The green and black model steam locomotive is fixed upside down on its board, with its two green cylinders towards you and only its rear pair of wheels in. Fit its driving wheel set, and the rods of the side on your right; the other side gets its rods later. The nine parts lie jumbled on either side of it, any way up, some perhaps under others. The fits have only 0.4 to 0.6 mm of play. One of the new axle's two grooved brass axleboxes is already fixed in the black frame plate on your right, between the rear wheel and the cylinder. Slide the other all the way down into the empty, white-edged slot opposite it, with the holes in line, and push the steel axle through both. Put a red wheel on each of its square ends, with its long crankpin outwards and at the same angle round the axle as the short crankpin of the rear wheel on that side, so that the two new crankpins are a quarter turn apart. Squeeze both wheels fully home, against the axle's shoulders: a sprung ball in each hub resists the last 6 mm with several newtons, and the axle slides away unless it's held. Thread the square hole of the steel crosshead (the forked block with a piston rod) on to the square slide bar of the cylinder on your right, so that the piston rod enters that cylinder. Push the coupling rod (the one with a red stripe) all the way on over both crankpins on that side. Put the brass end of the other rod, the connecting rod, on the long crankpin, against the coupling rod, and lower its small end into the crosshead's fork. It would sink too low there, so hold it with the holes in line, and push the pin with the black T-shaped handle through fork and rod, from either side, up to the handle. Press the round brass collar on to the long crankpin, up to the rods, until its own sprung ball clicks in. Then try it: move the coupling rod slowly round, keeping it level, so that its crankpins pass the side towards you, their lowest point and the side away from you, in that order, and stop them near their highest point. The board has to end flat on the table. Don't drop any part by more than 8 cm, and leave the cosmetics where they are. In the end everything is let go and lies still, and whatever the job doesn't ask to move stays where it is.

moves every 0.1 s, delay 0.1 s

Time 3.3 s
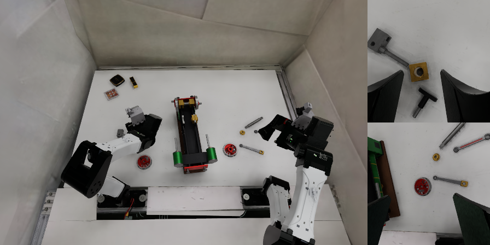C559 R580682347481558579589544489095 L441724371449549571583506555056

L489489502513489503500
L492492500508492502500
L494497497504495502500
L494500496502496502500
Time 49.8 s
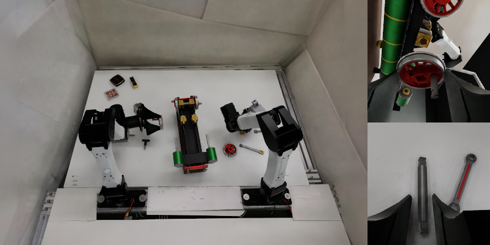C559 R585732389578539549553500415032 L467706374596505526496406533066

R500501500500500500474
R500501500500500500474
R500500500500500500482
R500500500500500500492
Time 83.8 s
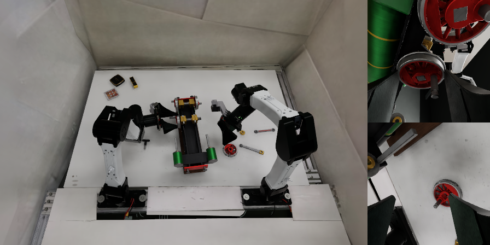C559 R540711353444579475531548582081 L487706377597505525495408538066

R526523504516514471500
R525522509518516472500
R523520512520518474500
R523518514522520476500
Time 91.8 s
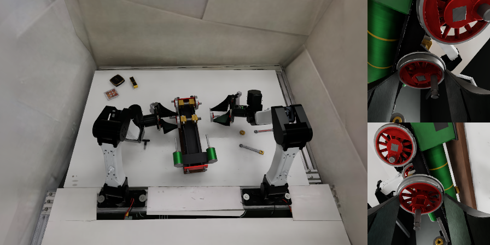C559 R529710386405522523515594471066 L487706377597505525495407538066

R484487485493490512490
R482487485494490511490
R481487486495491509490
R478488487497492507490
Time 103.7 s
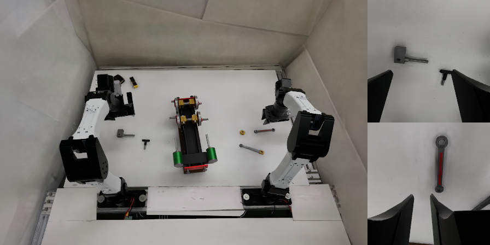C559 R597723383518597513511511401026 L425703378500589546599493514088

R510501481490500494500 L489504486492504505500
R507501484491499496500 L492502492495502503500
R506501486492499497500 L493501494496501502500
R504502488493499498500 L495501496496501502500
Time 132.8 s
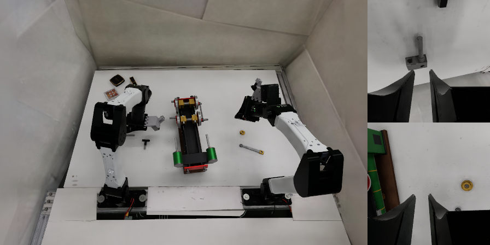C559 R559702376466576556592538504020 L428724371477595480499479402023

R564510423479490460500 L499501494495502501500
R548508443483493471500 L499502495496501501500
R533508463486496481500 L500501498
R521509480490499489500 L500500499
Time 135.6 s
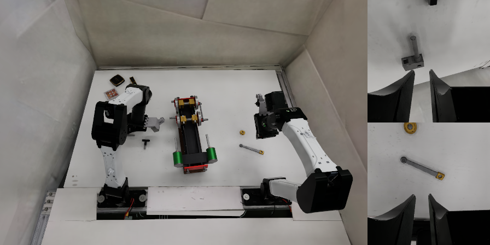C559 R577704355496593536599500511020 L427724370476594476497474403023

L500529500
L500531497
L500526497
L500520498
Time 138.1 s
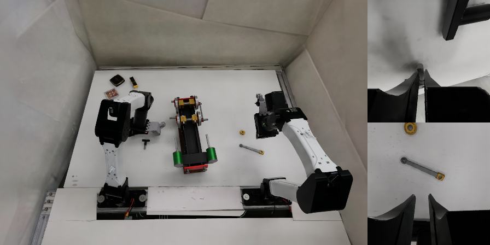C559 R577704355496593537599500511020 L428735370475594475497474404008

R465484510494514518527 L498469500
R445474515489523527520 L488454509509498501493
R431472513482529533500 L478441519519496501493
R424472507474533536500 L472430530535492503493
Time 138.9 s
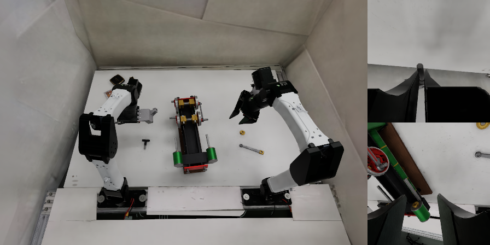C559 R545685368463590525579544458047 L420710376473595513512517402008

R430468495453536528500 L537454536559475490493
R433472494450535524500 L547453534560474483493
R436474494448533521500 L550449532561473476493
R444488491454526516500 L551445527560473468493
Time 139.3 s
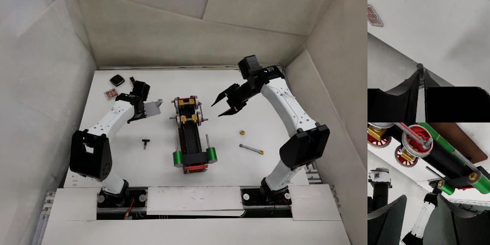C559 R525675372446584508548539421047 L434702380475583549531555423008

R451501489461520511500 L552442522558475462493
R469508486472513506500 L551439515555477455493
R481508489481508503500 L551436512552479450493
R491507493488504502500 L548436507547482447493
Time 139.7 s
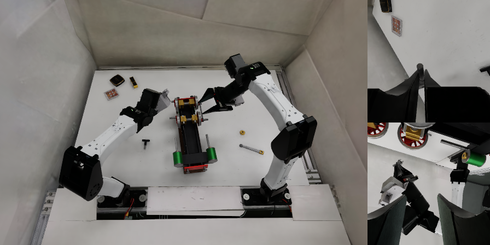C559 R514673370439579497531520407047 L449693379487562577562566458008

R495509493491502501500 L546437504543484446493
R496510492492500500500 L541441503537487450493
R497510492492499500500 L536445503532489453493
R497508492494499500500 L533447503529491456493
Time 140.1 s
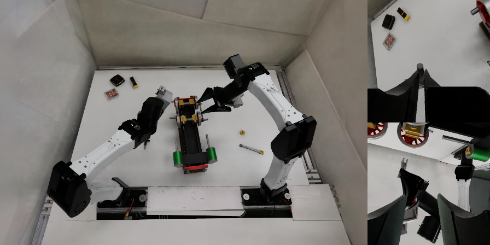C559 R513673371438578496528518406047 L461685377498543590585548479008

R498507493495498500500 L531449501527492457493
R499507494496499499500 L532450499526493458493
R500503497 L532450497525493458493
R501502498 L530451498523494460493
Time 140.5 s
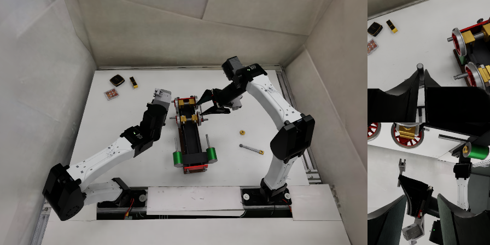C559 R512675369438578493529514405047 L470680375504528596597524489008

L528453497522494461493
L527455497520494462493
L527458497518495463493
L536465493517496460493
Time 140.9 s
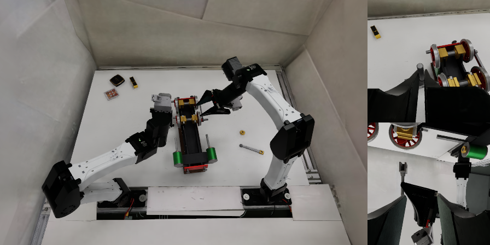C559 R512675369438578492529513405047 L480675372508513599600497493008

L544472489516496457493
L549479480514496454493
L549479475512496451493
L528473483510495458493
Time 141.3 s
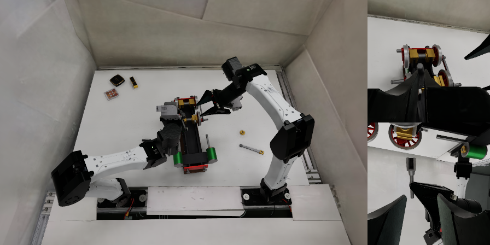C559 R513675369438578491529513405047 L494677367511505599597476491008

L510468493509495467493
L497467501507495475493
L494471504506495481493
L496476503505497485493
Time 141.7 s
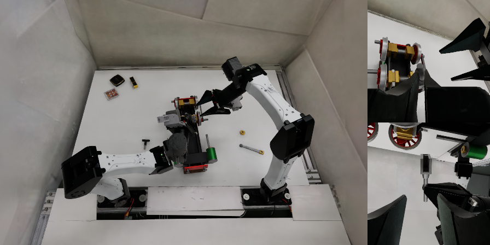C559 R513675369438578491529513405047 L500675363509498600590457491008

L497478503505498487493
L498480502505499488493
L498483502504499490493
L498487501503500493493
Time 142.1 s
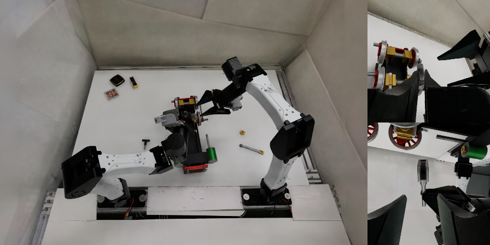C559 R513675369438578491529513405047 L499671363506495600586450492008

L499492500502500496493
L500495500
L500498500
hold
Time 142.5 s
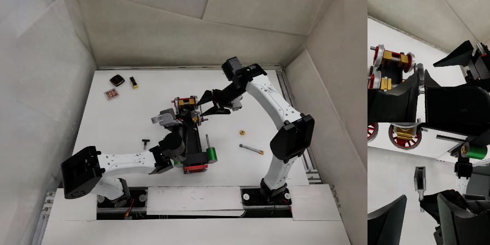C559 R513675369438578491529513405047 L499669363505492600584446492008

hold
hold
L501502500
L501502499
L501502499
L501502499
L501502500
L501502500
L501502500
L501502500
L501502500
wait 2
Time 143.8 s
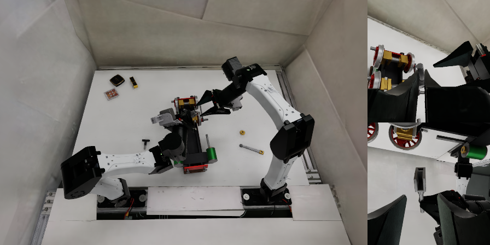C559 R513675369438578492529513405047 L499669363505493600584446492008

hold
hold
hold
R495504500500500500487
R491508500500500500487
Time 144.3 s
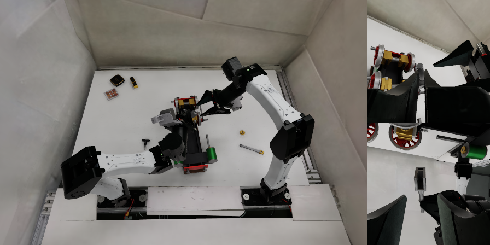C559 R513675369438578492529513405046 L499669363505493600584447491008

R489511500500501500490
R488514501
R491512502
R493508503
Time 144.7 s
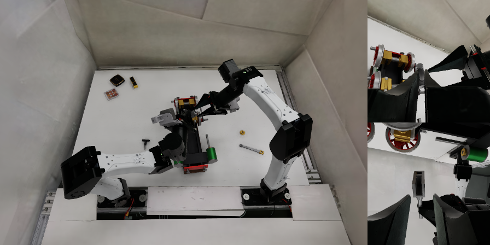C559 R510678368439578491530513406035 L499669363506493600584447491008

R493508503
R493509502
R492510501
R494508501
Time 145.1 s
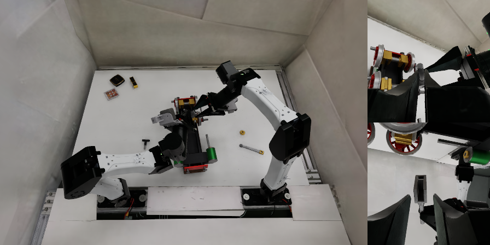C559 R508680368438578492530513406035 L499669363506493600584447491008

R496506502
R498504502
R498503502
R499504501
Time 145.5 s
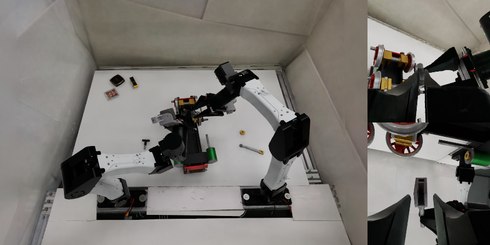C559 R507681368438578492530514406035 L499669363506493600584447491008

R499504501
R499503500
hold
hold
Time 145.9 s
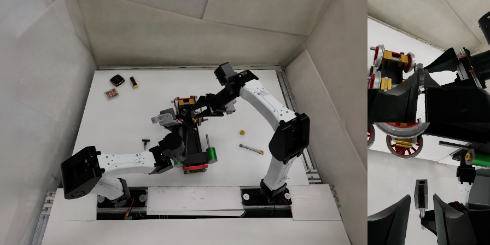C559 R507682369438578492529513405035 L499669363506493600584447491008

hold
R500501500499500500465
R500500500499500500465
R500500500499500500477
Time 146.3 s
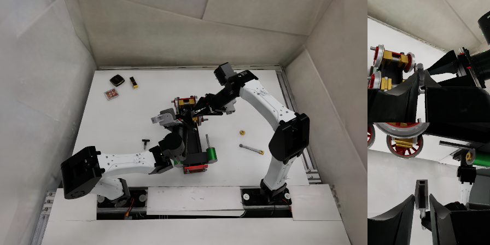C559 R507682368438578492529513405018 L499669363505493600584447492008

R500500501500500500483
R500500501500500500483
R500500501500500500483
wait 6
L500499499500500500514
L501499499500500500512
L500499499500500500511
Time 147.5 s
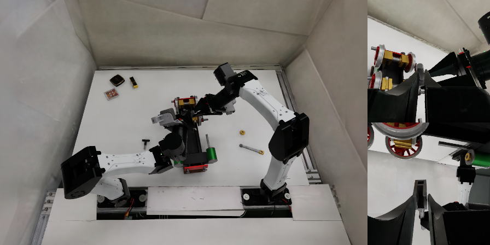C559 R507683369439579491529512405018 L499669364505493600584447492019

R501495500
R501492499 L497500484
R501492499 L496501467
R519486500507496499490 L478490469500499503500
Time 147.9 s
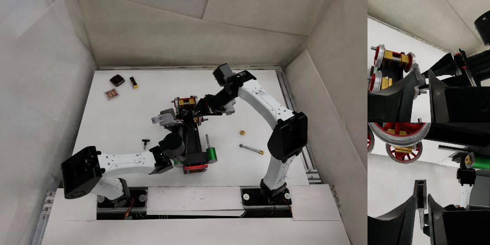C559 R507684369440579491529511405018 L500670360507493600584447490019

R538481502512492496490 L459477480500497506500
R560478498520482491490 L445483511496495518500
R576478493525475486490 L445503530490497532500
R566493483528464480490 L455539543481501549500
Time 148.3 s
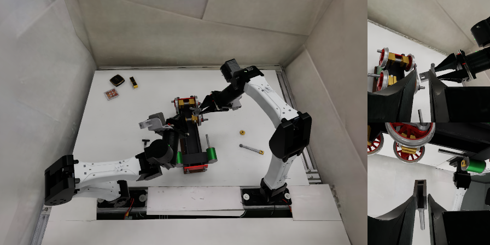C559 R516680372443582495534519408018 L490661356506491599584447490019

R550507475529456475490 L466563545472508558500
R530525475528451472490 L465578536463513557500
R517534480527449471490 L460584528458515552500
R509534487525454474490 L451581509452515541500
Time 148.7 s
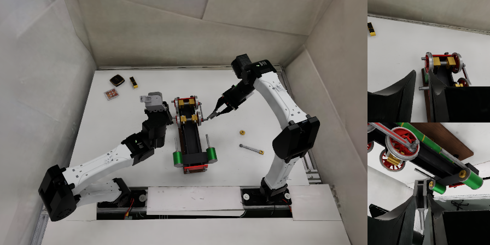C559 R529681368461592501568530433018 L475673372503516599599488499019

R507532494522461477490 L445577494449515532500
R507524502519470482490 L441568472445513520500
R507517506517476485490 L440560457442511511500
R506514507515480487490 L449547444444508501500
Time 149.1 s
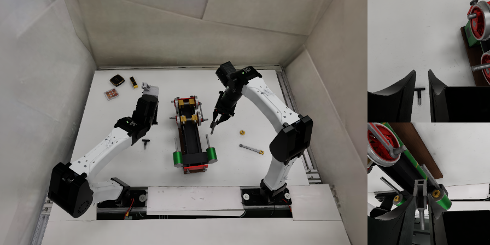C559 R529690365478597507593523470018 L454695374500566575598514488019

R505514505513482488490 L458535437447506495500
R504514504511483488490 L478521447462506494500
R503513504511483489490 L492510461476506495500
R503513505511483489490 L501503476487505498500
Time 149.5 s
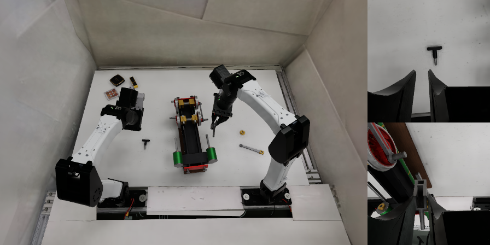C559 R528693365484598512597517485018 L443703363504589546599504484019

R503514505511483488490 L502499487493504499500
R502514505511483488490 L501497493496502500500
R500515506511483488490 L499497496
R496517505510486489490 L499498498
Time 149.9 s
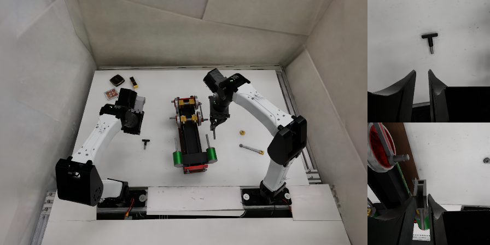C559 R527696365490598518600510502018 L444703359508592539598500480019

R494519505509488490490 L499499498
R492521505507492492490
R490524506505495493490
R490526506504497494490
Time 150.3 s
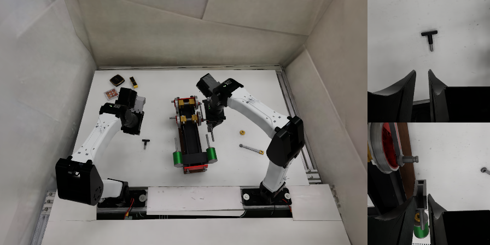C559 R524698365492597522599506511018 L444703358507593537598500480019

R489527505503498495490 L499500502
R494521504503499495490
R498515504503500496490
R501511505503501496490
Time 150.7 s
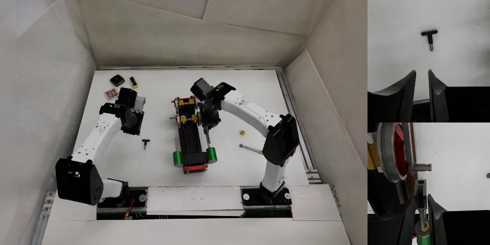C559 R520703365493597523599504514018 L444703358507593537598500480019

R503510504502501496490
R504510503502500496490
R504510503502500496490
R503509502502500496490
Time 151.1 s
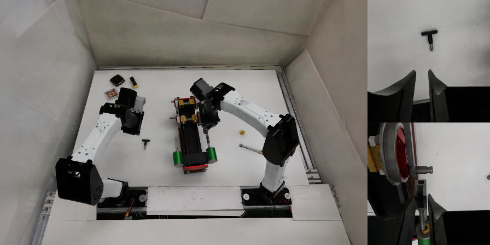C559 R520704365494597524599503513018 L444703358507593537598500480019

R502506502501500497490
R501503502
hold
hold
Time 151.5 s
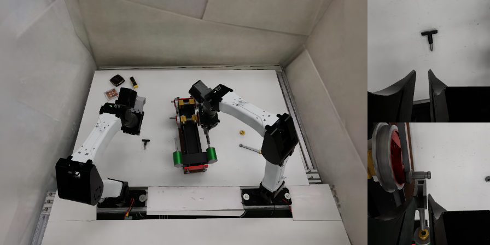C559 R520706366496597525599500513018 L444703358507593537598500480019

hold
hold
hold
hold
hold
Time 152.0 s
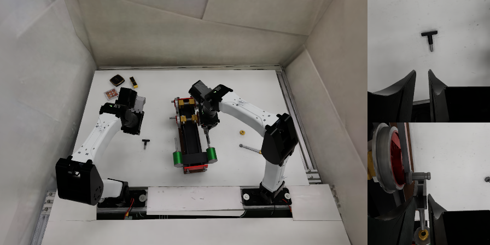C559 R520706366496597525599500513018 L444703358507593537598500480019

hold
R500499498500500498490
R499499497501501497490
R499499497501501497490
R499499496500501497490
R499500496
R500499497
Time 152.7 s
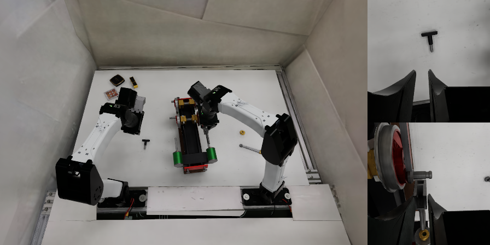C559 R520706366498596526599499513018 L444703359507592537598500480019

R500499498
R500498498
R499497498
R499497498
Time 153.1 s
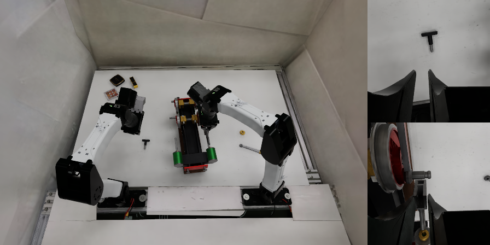C559 R520706365499597526599497513018 L444703359507592537598500480019

R499497500
R499497501
R499498501
hold
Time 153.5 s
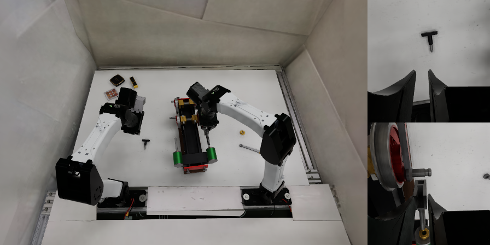C559 R520706365500597526599497512018 L444703359507592537598500480019

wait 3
R500500500
R500500498500501501490
R500500497
R500500495
R501500494
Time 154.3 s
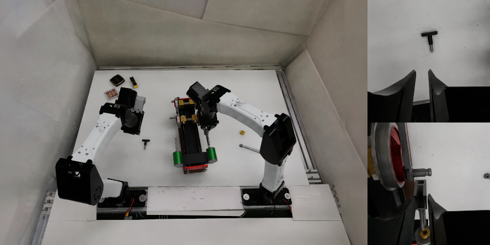C559 R520706365500597526599497512018 L444703359507592537598500480019

R503500493
R504500492
R504499491
R503498489
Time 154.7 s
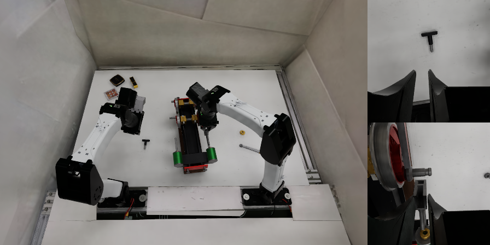C559 R520706365500597526599497511018 L444703359507592537598500480019

R502497488
R501497488
R500498488
R501499488
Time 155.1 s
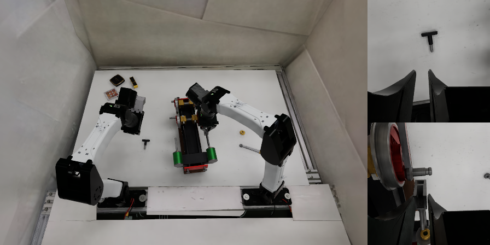C559 R520706365501596527599496511018 L444703359507592537598500480019

R501499488
R502500488
R503500488
R504500488
